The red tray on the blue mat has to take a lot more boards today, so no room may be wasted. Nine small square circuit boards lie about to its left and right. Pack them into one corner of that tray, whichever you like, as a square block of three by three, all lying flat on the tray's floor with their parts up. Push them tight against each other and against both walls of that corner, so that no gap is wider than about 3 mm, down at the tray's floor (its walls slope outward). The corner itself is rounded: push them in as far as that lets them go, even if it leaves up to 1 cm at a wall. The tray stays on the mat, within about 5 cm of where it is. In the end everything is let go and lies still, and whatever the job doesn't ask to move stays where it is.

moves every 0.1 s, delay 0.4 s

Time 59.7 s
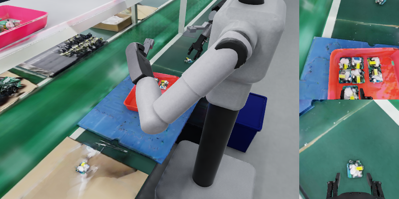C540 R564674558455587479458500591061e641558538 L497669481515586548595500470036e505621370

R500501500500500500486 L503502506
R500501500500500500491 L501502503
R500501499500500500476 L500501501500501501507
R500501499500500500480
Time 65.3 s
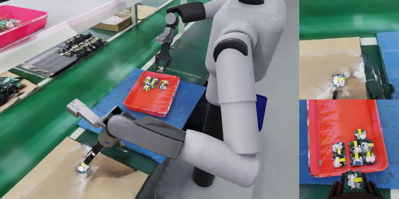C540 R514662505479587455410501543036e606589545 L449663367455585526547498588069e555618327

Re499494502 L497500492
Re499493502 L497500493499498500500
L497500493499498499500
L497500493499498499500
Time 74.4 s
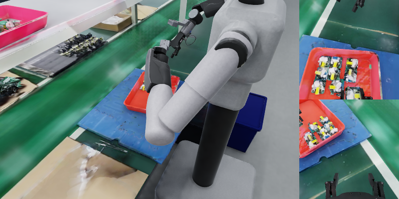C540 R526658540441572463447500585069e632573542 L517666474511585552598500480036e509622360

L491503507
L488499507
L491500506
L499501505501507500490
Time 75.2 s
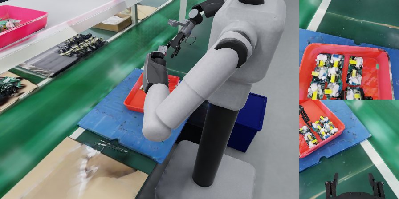C540 R526658540441572463447500585069e632573542 L514674477511586549598499479036e506620364

L499500499500500500505
L500490500
L500480500
L505478500501498500460
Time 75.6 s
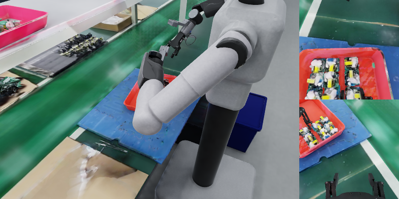C540 R526658540441572463447500585069e632573542 L515674477516586548595500469038e500615365

L509482498502496500460
L515492497502496499471e507506493
L514498497502496499491e507505493
L511501497501497500500
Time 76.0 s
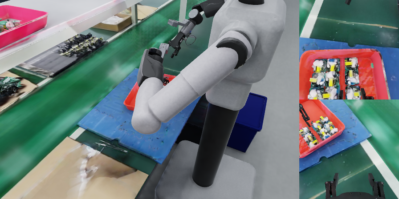C540 R526658540441572463447500585069e632573542 L515670477515587548595500470036e500614365

L511501497501497499500
L510499498502497499500
L510499498502498499500e504502495
L510500498501498499500e501500496
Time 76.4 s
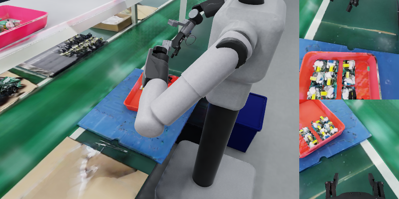C540 R526658540441572463447500585069e632573542 L519667476512585551597501477000e503617363

L506501498
L504500499
L503500499
L502500500
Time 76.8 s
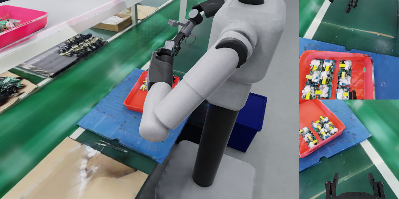C540 R526658540441572463447500585069e632573542 L522666475511584553598500480000e505619361

hold
hold
hold
hold
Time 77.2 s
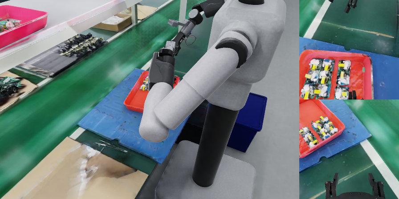C540 R526658540441572463447500585069e632573542 L523667475510584553598500481000e505619361

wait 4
L500509500499500500500
L500518501497500500500
L499522501496500500500
L498520502497500501500
L492512503e490492506
L489506504e486488505
L484501503
L485500503
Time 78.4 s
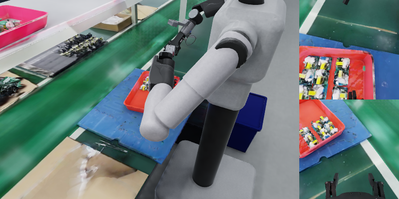C540 R526658540441572463447500585069e632573542 L523674475510586550598499481000e505619363

L490500502
L492500501
L496500500e492492502
L497500500e493492502
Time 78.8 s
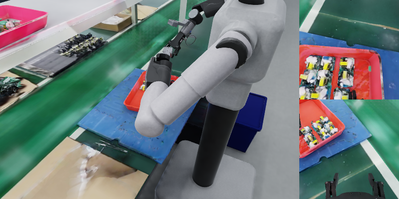C540 R526658540441572463447500585069e632573542 L519675477510586549598499481000e502616365

L506500496
L517499493
L521500503
L516500515
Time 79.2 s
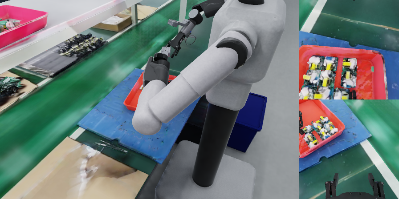C540 R526658540441572463447500585069e632573542 L518676477510586549598499481000e500615365

L508499523e496501525
L503500524e492496526
L493499517
L490499509
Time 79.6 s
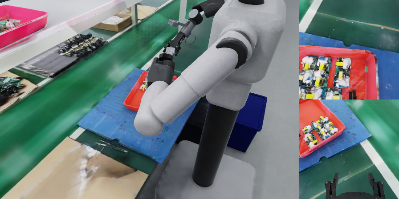C540 R526658540441572463447500585069e632573542 L524676479509587549598500481000e501617367

L488499504
L487499504e487485504
L489499503e487484504
L489500501
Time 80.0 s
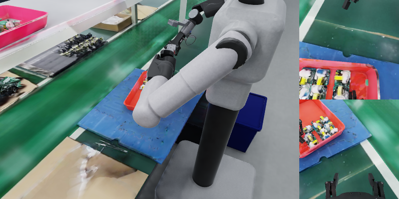C540 R526658540441572463447500585069e632573542 L524676485510586549598499481000e499616374

L494500500
L497500499
L507500496
L518500493
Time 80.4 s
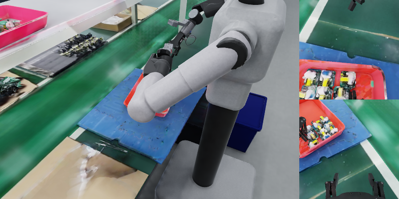C540 R526658540441572463447500585069e632573542 L521675486510586549598500481000e496612375

L521500502e501502508
L516500514e498499519
L505499522
L502499523
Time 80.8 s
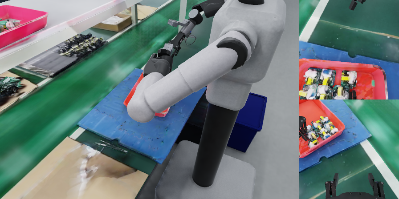C540 R526658540441572463447500585069e632573542 L523676485509587549598501481000e496612377

L495499515
L490499508e490486509
L487499505e487482506
L484499503
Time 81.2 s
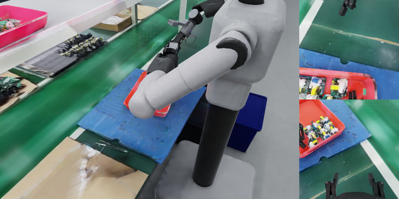C540 R526658540441572463447500585069e632573542 L528676491510587549598500481000e496613382

L488499502
L492500501
L495500501
L496500501e496493502
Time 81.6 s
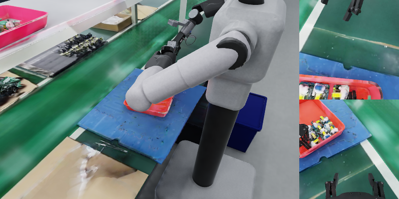C540 R526658540441572463447500585069e632573542 L525675494510586549598499480000e494609385

L501494499e495493500
L505488498501500500500
L504476499506500499500
L497467499509500499500
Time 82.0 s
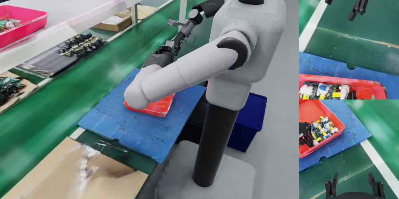C540 R526658540441572463447500585069e632573542 L524676494510586549598499481000e493608385

L489470491507501499540
L483475485504501500540
L476486477500502501540
L474491473498503502540e489472474
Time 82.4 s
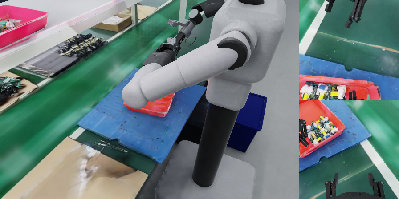C540 R526658540441572463447500585069e632573542 L526669494511584553598499480000e492606383

L473495474498502502529e491473476
L474495474498503502516
L476496473497503502500
L477496476497502502500
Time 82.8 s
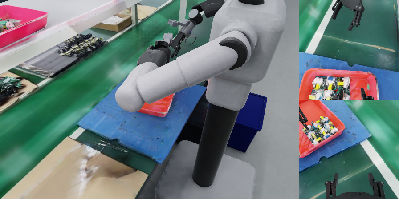C540 R526658540441572463447500585069e632573542 L519661485515582555597498477054e488598372

L481496481498501502500
L484496485499501501500
L488497487499501501500
L489498490499501501500
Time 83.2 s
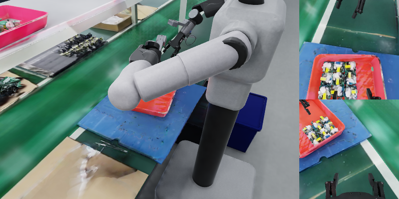C540 R526658540441572463447500585069e632573542 L511660475516585551596499472069e486590364

L492498492
L492498493499501501500
L493499494
L493498494
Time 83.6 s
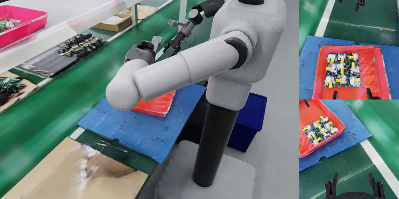C540 R526658540441572463447500585069e632573542 L506659470516586549596499471069e486585359

L493499494
L493499495499500501500
L496499497
L497499499
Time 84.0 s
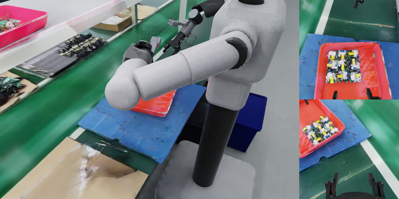C540 R526658540441572463447500585069e632573542 L504659467516586548595499470069e486583357

L498499499
L498499499
hold
hold
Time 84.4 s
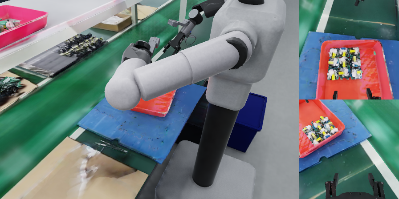C540 R526658540441572463447500585069e632573542 L503659466516587547595499470069e486583356

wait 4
L501510503500500500460
L502519505501500500460
L504528506500501500470
L504532506500501499489
L504529507
L504526505
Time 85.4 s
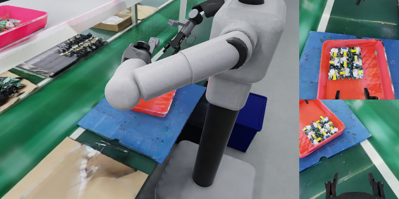C540 R526658540441572463447500585069e632573542 L502661467515586548595500470038e486584357

L504516508
L505509510e502513510
L504503510e502510508
L504501507
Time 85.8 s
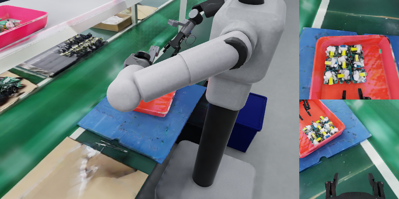C540 R526658540441572463447500585069e632573542 L503672469516586548595500469028e486589361

L502500504
L501500502
L500496496
L498491491
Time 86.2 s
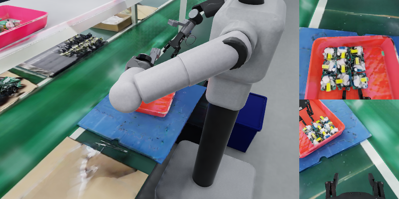C540 R526658540441572463447500585069e632573542 L505674472516586548595500469028e487592364

L496479489
L495469490
L495463492500499501540
L495463492500499501540
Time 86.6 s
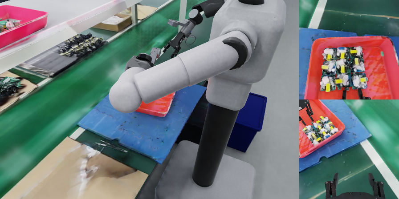C540 R526658540441572463447500585069e632573542 L505673471516586548595499468028e487590362

L497477496501500501531
L497491499501500500511
hold
hold
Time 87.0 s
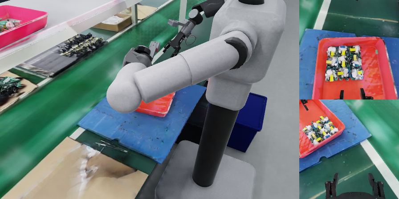C540 R526658540441572463447500585069e632573542 L503661466516587547595499469059e487586357

hold
hold
hold
hold
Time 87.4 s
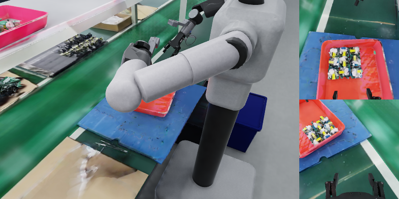C540 R526658540441572463447500585069e632573542 L503658466516587547595499469069e487584356

hold
hold
hold
hold
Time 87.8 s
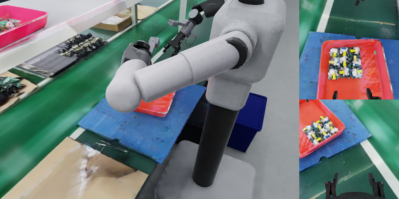C540 R526658540441572463447500585069e632573542 L502658466516587547595499469069e487584356

hold
hold
hold
hold
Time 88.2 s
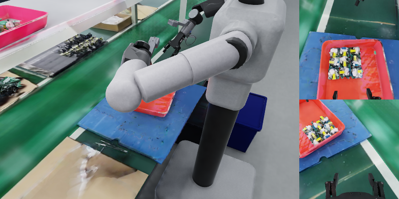C540 R526658540441572463447500585069e632573542 L502658466516587547595499469069e487584356

hold
hold
hold
hold
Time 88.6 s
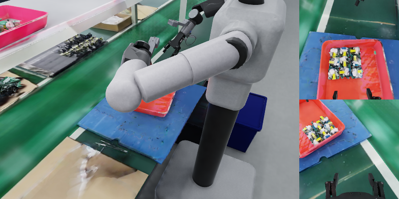C540 R526658540441572463447500585069e632573542 L502658466516587547595499469069e487584356

done
